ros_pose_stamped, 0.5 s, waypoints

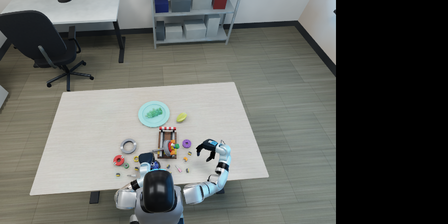R 229 -258 149, -63 52 -57, 64 76 -1, 46, tips -56 55 113, -54 110 120, -62 49 36. L 235 49 70, -8 -17 -98, 97 -23 -4, 36, tips 3 59 124, 3 104 131, 42 42 54. Camera -154 -32 1215, 56 -3 -83, -7 -100 -1
right_pose: {position: {x: 0.2286, y: -0.2580, z: 0.1492}, orientation: {x: -0.306, y: -0.831, z: -0.154, w: 0.438}}
right_gripper: {position: 0.0462}
right_thumb: {thumb_x: -0.0562, thumb_y: 0.0549, thumb_z: 0.1129}
right_index: {index_x: -0.0543, index_y: 0.1101, index_z: 0.1204}
right_middle: {middle_x: -0.0620, middle_y: 0.0488, middle_z: 0.0359}
left_pose: {position: {x: 0.2350, y: 0.0494, z: 0.0698}, orientation: {x: 0.778, y: 0.621, z: -0.084, w: 0.043}}
left_gripper: {position: 0.0364}
left_thumb: {thumb_x: 0.0030, thumb_y: 0.0589, thumb_z: 0.1242}
left_index: {index_x: 0.0032, index_y: 0.1037, index_z: 0.1309}
left_middle: {middle_x: 0.0418, middle_y: 0.0418, middle_z: 0.0541}

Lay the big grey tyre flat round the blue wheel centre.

right_pose: {position: {x: 0.2286, y: -0.2580, z: 0.1491}, orientation: {x: -0.306, y: -0.831, z: -0.154, w: 0.438}}
right_gripper: {position: 0.0431}
right_thumb: {thumb_x: -0.0562, thumb_y: 0.0548, thumb_z: 0.1129}
right_index: {index_x: -0.0544, index_y: 0.1102, index_z: 0.1204}
left_pose: {position: {x: 0.2470, y: 0.0656, z: 0.1227}, orientation: {x: 0.780, y: 0.620, z: -0.073, w: 0.050}}
left_gripper: {position: 0.0323}
left_thumb: {thumb_x: 0.0029, thumb_y: 0.0593, thumb_z: 0.1241}
left_index: {index_x: 0.0031, index_y: 0.1036, index_z: 0.1309}
